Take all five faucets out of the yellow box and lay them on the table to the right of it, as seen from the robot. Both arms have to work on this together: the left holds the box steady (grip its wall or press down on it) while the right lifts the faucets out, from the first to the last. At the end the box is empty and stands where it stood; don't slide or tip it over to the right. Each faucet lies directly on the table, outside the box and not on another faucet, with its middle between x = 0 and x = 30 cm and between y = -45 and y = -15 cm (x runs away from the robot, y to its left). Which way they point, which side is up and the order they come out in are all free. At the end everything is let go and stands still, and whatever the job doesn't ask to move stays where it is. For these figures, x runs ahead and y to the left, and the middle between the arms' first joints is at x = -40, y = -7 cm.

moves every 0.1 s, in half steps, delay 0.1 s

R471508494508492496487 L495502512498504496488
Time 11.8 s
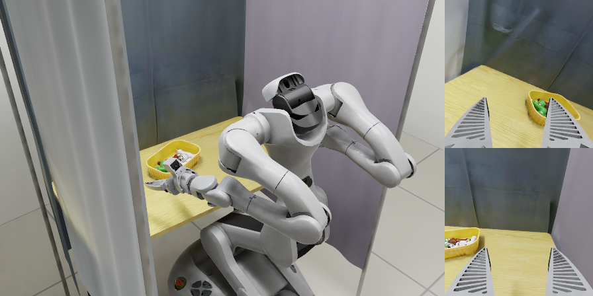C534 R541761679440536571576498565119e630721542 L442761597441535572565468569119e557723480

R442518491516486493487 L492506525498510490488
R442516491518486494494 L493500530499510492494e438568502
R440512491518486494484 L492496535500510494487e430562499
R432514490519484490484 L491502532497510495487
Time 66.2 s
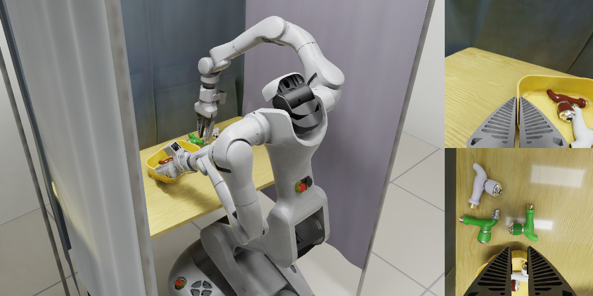C534 R480784688490599493570502428031e559658672 L433792640434556551556491582004e514763520

R428502468511492499500
R454504477506496500500
R454506477506496500500
R443506475507496498500
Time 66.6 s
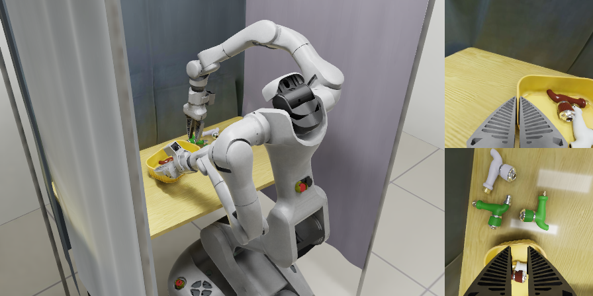C534 R469783685490599500573507432031e550660667 L433792640434556551556491582004e514763520

R438506471507494498500
R454508477506496500500
R467518483
R475524489503498500500
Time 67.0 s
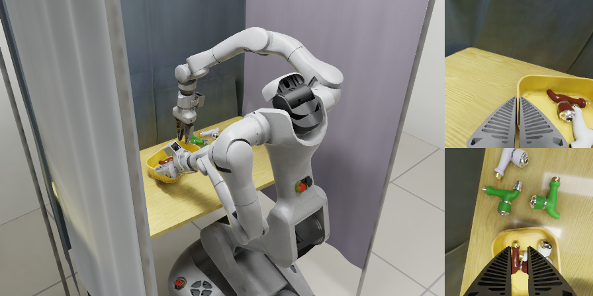C534 R459784682490599504575510435031e541664663 L433792640434556551556491582004e514763520

R482526490
R485522490
R487518491
R489514491
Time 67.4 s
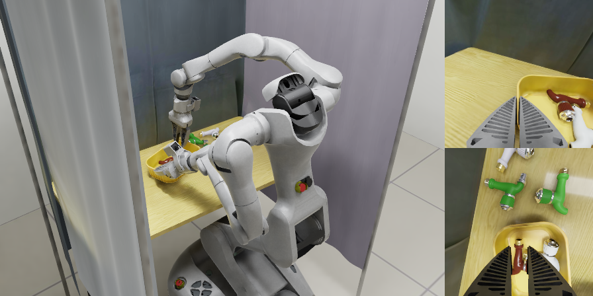C534 R455788681490599505576511436031e538668661 L433792640434556551556491582004e514763520

R491512492
R492512494
R492512494
R494510492501498498500
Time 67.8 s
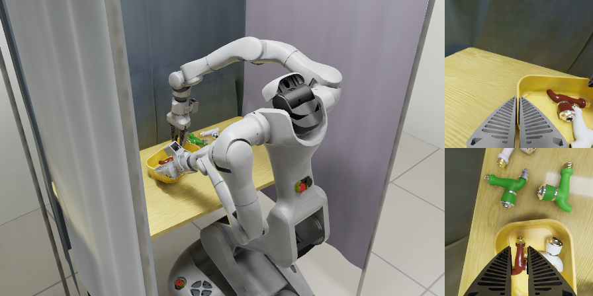C534 R453790680490599505576511436031e536671660 L433792640434556551556491582004e514763520

R494510492
R497506495
R501504498
R504504498
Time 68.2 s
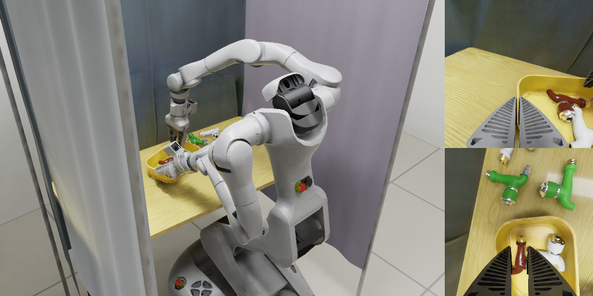C534 R452791680490599506577512437031e535673659 L433792640434556551556491582004e514763520

R503504497
R503504497
R501502498
R501502498
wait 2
R501522498
R501544498500498500500
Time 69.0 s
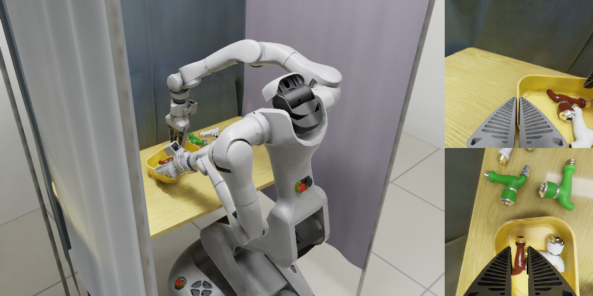C534 R452792679490599506576511436031e535674659 L433792640434556551556491582004e514763520

R500548500
R499542502
R496534502
R496528502
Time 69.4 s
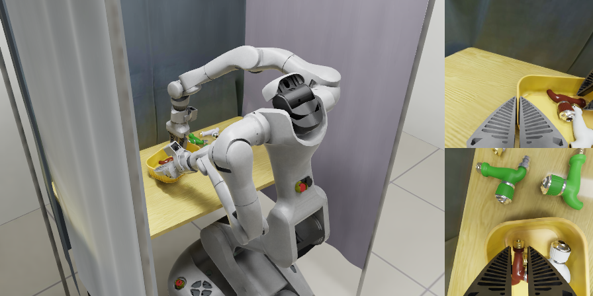C534 R452800679490599506577511437031e534680658 L433792640434556551556491582004e514763520

R497522503
R499518502
R499510502
R497504503
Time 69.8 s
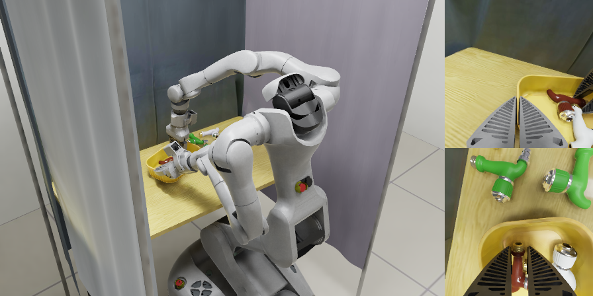C534 R452804679490599506577511437032e534683658 L433792640434556551556491582004e514763520

hold
hold
hold
R500504503500498500467
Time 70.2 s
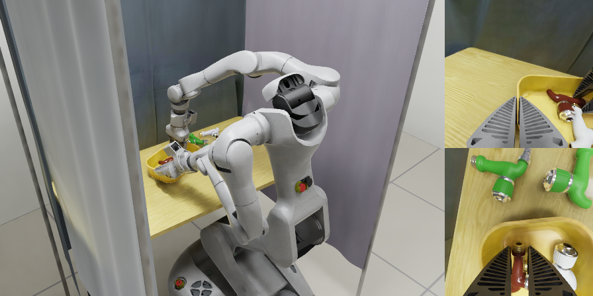C534 R452804679490599506577511437033e533684658 L433792640434556550556491582004e514763520

R500502503500498500467
R500502503500500500476
R500502503500500500476
R500502503500500500476
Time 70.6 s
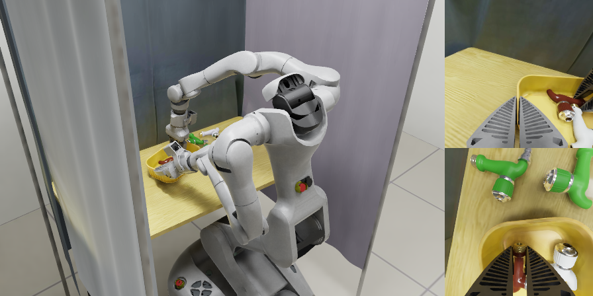C534 R452804679491599505577511437024e533684658 L433792640434556550556491582004e514763520

R500500503
R500496503
R500492503
R500486503
R500482503
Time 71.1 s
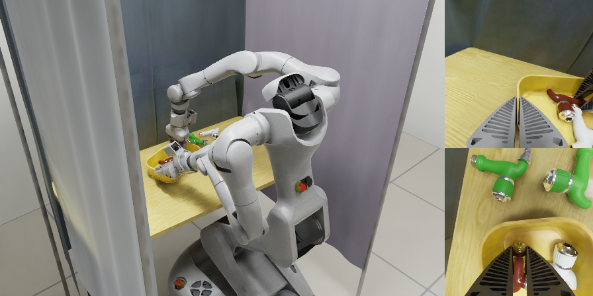C534 R452804679491599505577511437024e533683658 L433792640434556550556491582004e514763520

R499480502
R498486499
R498492499
R498496499
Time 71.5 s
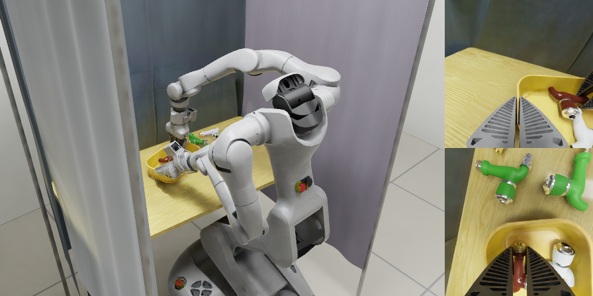C534 R452801680491599506577511437024e534682658 L433792640434556550556491582004e514763520

R497496497
R497496497
R497496497
R497496497
R497496497
hold
Re505504507
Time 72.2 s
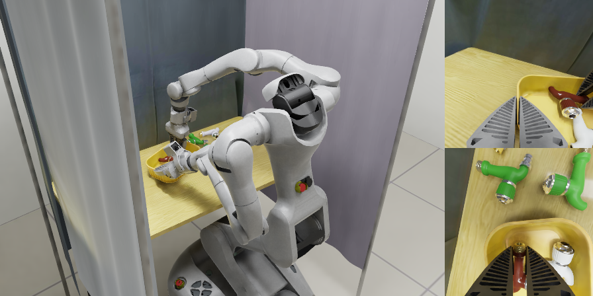C534 R452801680491599506577511437024e534681658 L433792640434556550556491582004e514763520

Re505504507
R508506506
R506504502
R503504500
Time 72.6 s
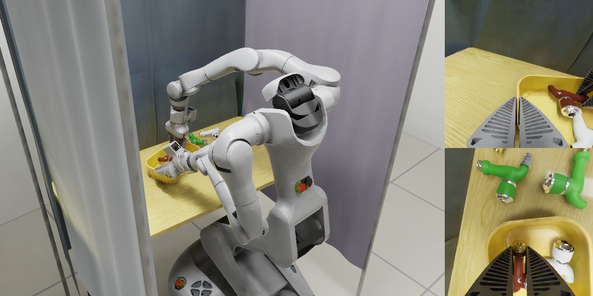C534 R451800679490599505577511437024e534682658 L433792640434556551556491582004e514763520

hold
hold
hold
hold
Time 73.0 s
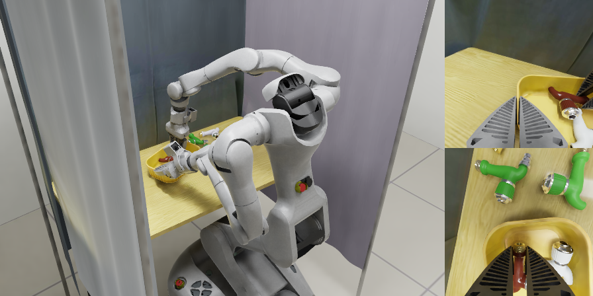C534 R452801680491599505577510437024e534682659 L433792640434556551556491582004e514763520

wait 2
R503480500
R505460497
R512430495502502501490
R521412491499506502490
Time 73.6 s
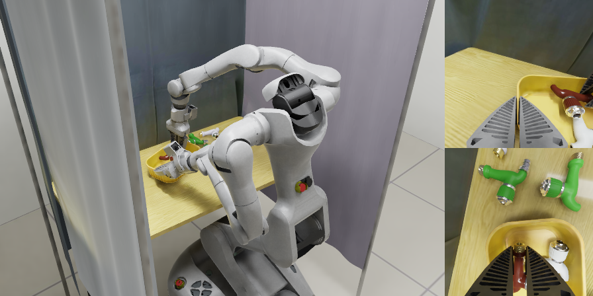C534 R453796679491599506577511437024e536677659 L433792640434556551556491582004e514763520

R541422492499516502490
R555444494500526500490
R558460494501526498490
R560476494500526500490
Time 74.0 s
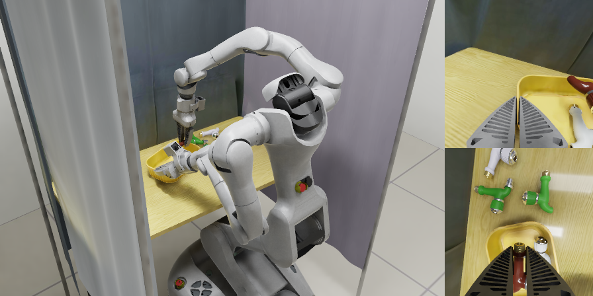C534 R461784677491599507569511428024e541663662 L433792640434556551556491582004e514763520

R569488490500530500490
R562492492498526499490
R563494491498524499490
R569498490498530499490
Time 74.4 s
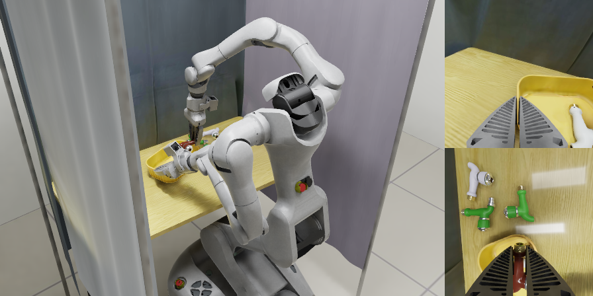C534 R474782676493599509554511417024e548656665 L433792640434556551556491582004e514763520

R562500489498526499490e528478508
R560498491498524499490e530476507
R567498492500528500490
R563500493500526497490
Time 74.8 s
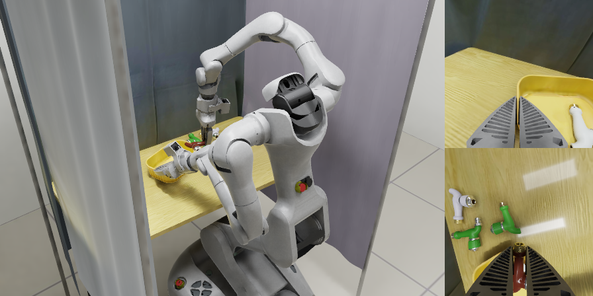C534 R486782674495599509537511408024e554653668 L433792640434556551556491582004e514763520

R565500492500526497490
R570500491498530499490
R562500492498526499490
R557504491500526500490
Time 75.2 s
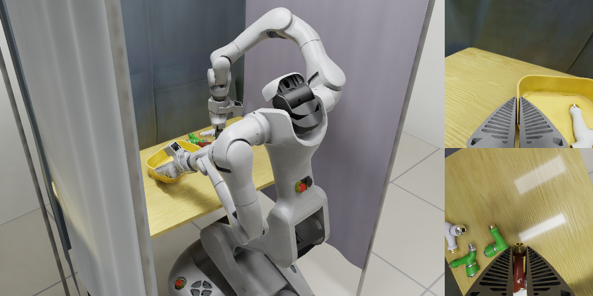C534 R499783673498599510519510402024e562650670 L433792640434556551556491582004e514763520

R564512489500530500490
R556510490497524500490
R545524491499524502490
R543542492500528500490
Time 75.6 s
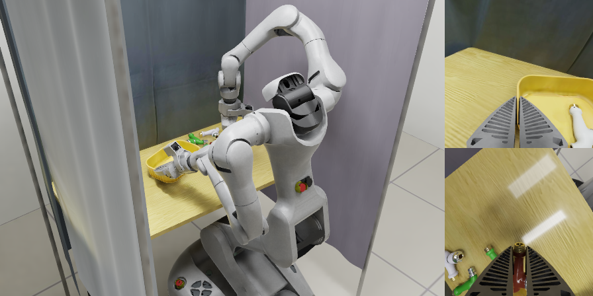C534 R511786672500599511501511401024e568649672 L433792640434556551556491582004e514763520

R540546490498524499490
R526546488497516500490
R513544490497510500490
R511540491497506500490
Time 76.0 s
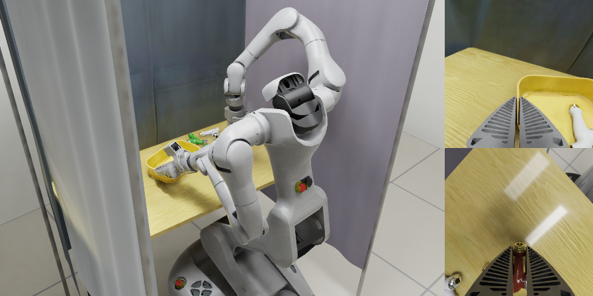C534 R517794672501599511487511401024e571652674 L433792640434556551556491582004e514763520

R508532494
R507526495498504499490
R504522498
R503518500
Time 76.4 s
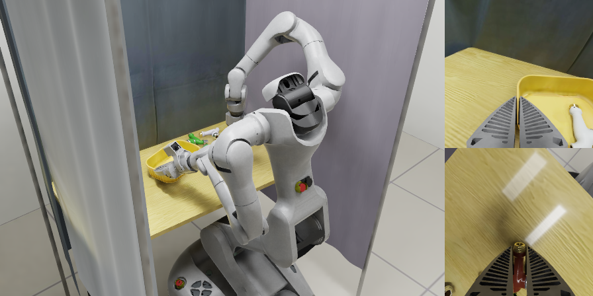C534 R518800671502599510485510402024e570656675 L433792640434556551556491582004e514763520

R503514500
R502512501
R502512501
R503514503
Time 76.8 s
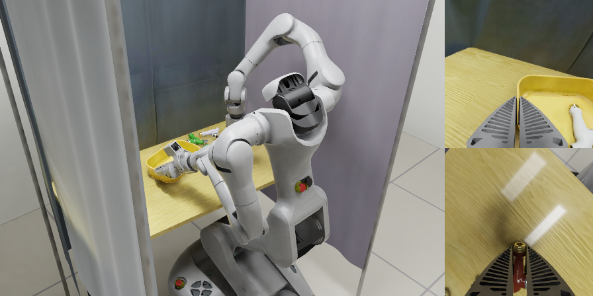C534 R518802670502600510485510402024e569657676 L433792640434556551556491582004e514763520

R502512504
R500508503500500500514
R502504501500500500513
R502502501500502500512
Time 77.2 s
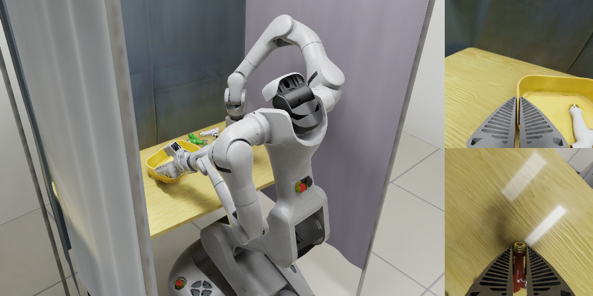C534 R518804670502599510485510402029e568658676 L433792640434556551556491582004e514763520

hold
hold
hold
hold
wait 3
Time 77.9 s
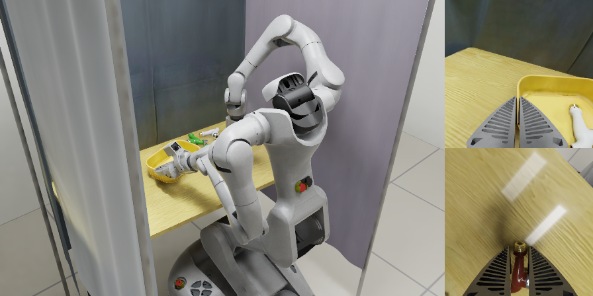C534 R518804671502599510484510402035e569658676 L433792640434556551556491582004e514763520

hold
R498468499
R498436499
R471410497502508504500
R444402495501518508500
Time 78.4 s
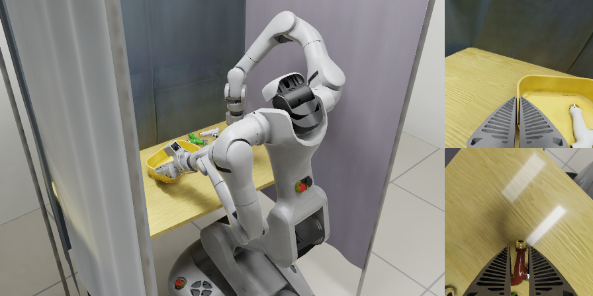C534 R518797670503600509482510402035e569654675 L433792640434556551556491582004e514763520

R429432500502520510500
R425464502502520510500
R426480498501522508500
R450490497500514506500
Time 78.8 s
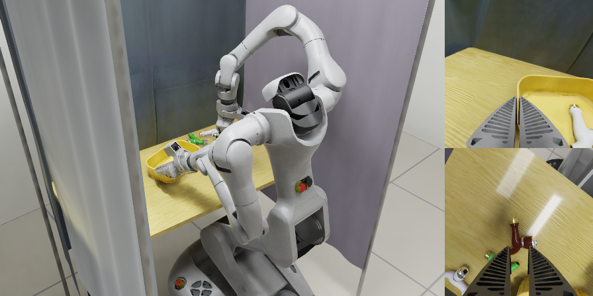C534 R504785669498600509466508406035e567648671 L433792640434556551556491582004e514763520

R450498497502512504500
R436500493500518506500
R423500492501520508500
R450500494500514506500
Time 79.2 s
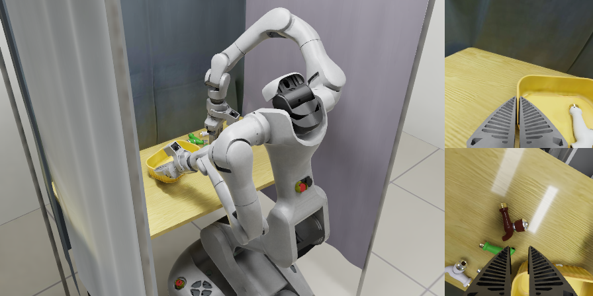C534 R492784668495599510454507411035e561650670 L433792640434556551556491582004e514763520

R450502494500514506500
R434500491499518507500
R424500491501520508500
R451502493500514506500
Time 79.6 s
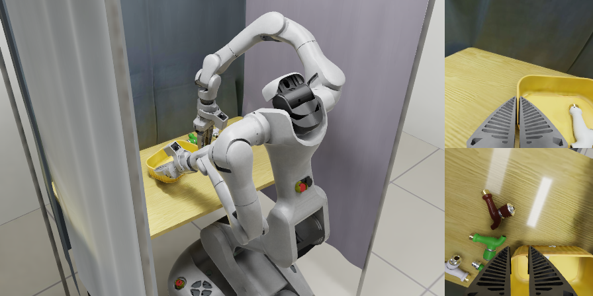C534 R480784667492599511443505418035e555653668 L433792640434556551556491582004e514763520

R450504491499512504500
R434506491499518507500
R431508491499518507500
R451506493499512504500
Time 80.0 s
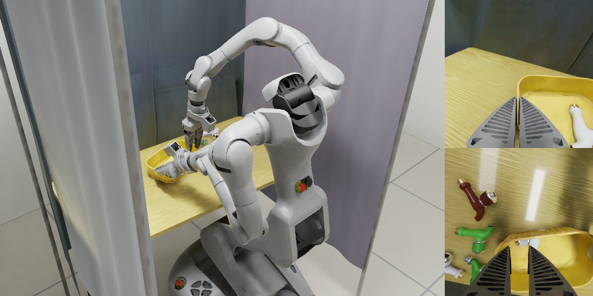C534 R469785667489599512433502426035e549657666 L433792640434556551556491582004e514763520

R464514493500506503500
R470520495
R475520495500502500500
R481518492
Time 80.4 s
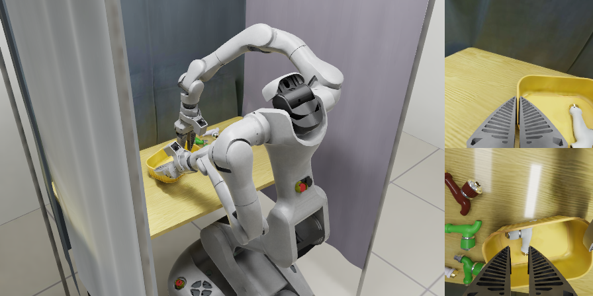C534 R461787667488598513429501429035e544662664 L433792640434556551556491582004e514763520

R484514491
R488512492
R491508492499500502500
R491508492
